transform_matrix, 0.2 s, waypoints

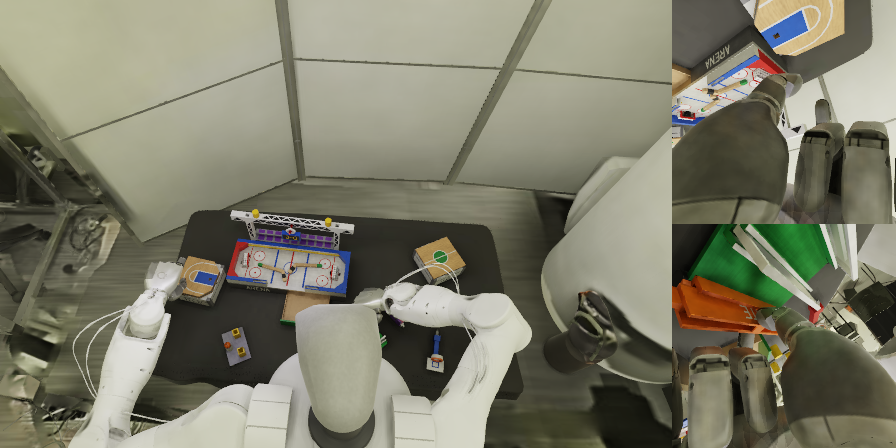R 351 -38 38, -35 30 -89, -73 -68 6, 10, tips -45 -82 193, -43 -98 193, -28 -73 99, -8 -77 94, 10 -84 84. L 407 493 217, 49 13 -86, 84 21 50, 25, tips -49 76 194, -47 109 192, -28 77 99, -7 79 94, 11 85 83. Camera -85 15 1320, 54 2 -84, 7 -100 2
right matrix: 0.582 -0.732 -0.355 0.351 -0.670 -0.678 0.301 -0.038 -0.461 0.063 -0.885 0.038; gripper: 0.010; thumb: -0.045 -0.082 0.193; index: -0.043 -0.098 0.193; middle: -0.028 -0.073 0.099; ring: -0.008 -0.077 0.094; little: 0.010 -0.084 0.084
left matrix: -0.251 0.837 0.486 0.407 0.968 0.214 0.131 0.493 0.006 0.504 -0.864 0.217; gripper: 0.025; thumb: -0.049 0.076 0.194; index: -0.047 0.109 0.192; middle: -0.028 0.077 0.099; ring: -0.007 0.079 0.094; little: 0.011 0.085 0.083

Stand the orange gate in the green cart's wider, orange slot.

right matrix: 0.585 -0.732 -0.348 0.351 -0.670 -0.679 0.301 -0.038 -0.457 0.057 -0.888 0.038; gripper: 0.026; thumb: -0.048 -0.075 0.196; index: -0.045 -0.103 0.196
left matrix: -0.253 0.836 0.486 0.407 0.967 0.215 0.133 0.493 0.006 0.504 -0.864 0.217; gripper: 0.027; index: -0.047 0.108 0.191
